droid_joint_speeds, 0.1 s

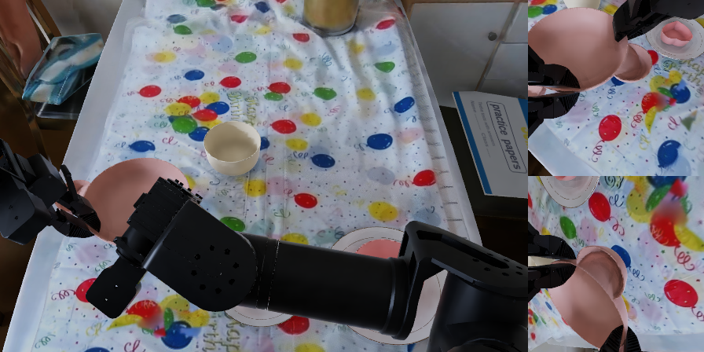R joints -54 -44 78 -128 65 25 85, 440 -71 76, 57 6 -82, 45 81 37, 5. L joints -42 41 -45 -111 -27 -4 -84, 433 68 75, 12 -38 -92, -57 73 -38, 5. Camera 16 -203 699, 64 0 -77, 0 -100 0

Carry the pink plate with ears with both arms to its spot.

[0.08, -0.08, 0.05, -0.18, 0.12, 0.08, 0.07, 1.00, 0.15, 0.08, 0.02, -0.27, -0.02, 0.23, 0.00, 1.00]
